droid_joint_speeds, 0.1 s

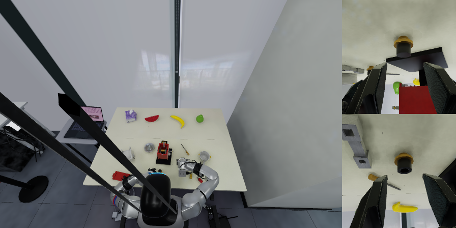R joints -70 -58 72 -16 -50 -18 64, 310 -118 49, 50 -2 -87, 2 100 -1, 41. L joints -31 51 -26 -42 77 -64 -57, 231 57 50, 53 -37 -76, 58 81 0, 42. Camera -76 -66 1005, 67 3 -74, 1 -100 -3

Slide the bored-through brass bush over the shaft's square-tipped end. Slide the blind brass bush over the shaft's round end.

[0.02, 0.18, 0.08, 0.32, -0.10, -0.01, -0.14, 0.49, -0.01, -0.14, -0.09, 0.18, 0.39, -0.03, 0.25, 0.50]
